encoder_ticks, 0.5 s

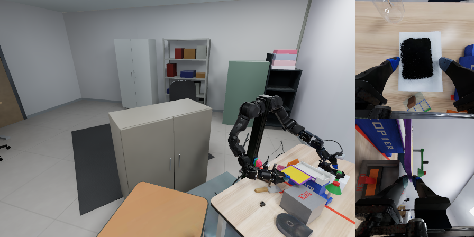R joints 2 32 -16 54 -50 -37 52, 317 -158 154, 73 68 0, 1 -1 100, 8. L joints -33 -30 35 55 -44 9 33, 433 241 93, 65 3 -76, 3 -100 -2, 93. Camera 590 -1112 843, -76 52 -39, 56 83 0
2073,2415,1869,2663,1476,1623,2636,8,1667,1708,2447,2672,1552,2153,2428,93

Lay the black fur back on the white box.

2110,2333,1911,2561,1408,1578,2666,0,1667,1703,2444,2691,1552,2159,2441,94
